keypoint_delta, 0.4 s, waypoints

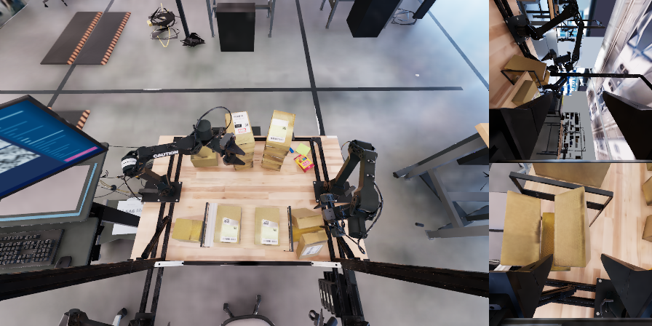R 341 865 132, -48 87 -3, -14 -4 99, 77. L -14 663 335, 86 2 -50, 3 -100 1, 79. Camera 1051, -1 90 43, 100 1 0

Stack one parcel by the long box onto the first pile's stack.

R488515513499500507501501495 L500500500500496500500505500
